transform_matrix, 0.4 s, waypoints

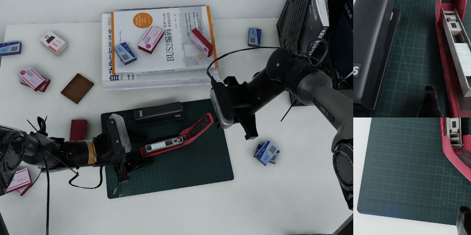R 299 -126 86, -11 45 -89, 97 24 0, 7. L 257 54 17, 21 -82 -54, -96 -26 2, 52. Camera -3 -10 854, 38 -2 -93, -3 -100 0
right matrix: -0.213 0.971 -0.108 0.299 0.861 0.239 0.450 -0.126 0.462 0.003 -0.887 0.086; gripper: 0.007
left matrix: 0.157 -0.964 0.213 0.257 -0.513 -0.264 -0.817 0.054 0.844 0.019 -0.537 0.017; gripper: 0.052

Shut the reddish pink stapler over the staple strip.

right matrix: -0.211 0.971 -0.107 0.298 0.861 0.237 0.449 -0.126 0.462 0.003 -0.887 0.086
left matrix: 0.151 -0.964 0.219 0.258 -0.522 -0.265 -0.811 0.055 0.840 0.008 -0.543 0.014; gripper: 0.041
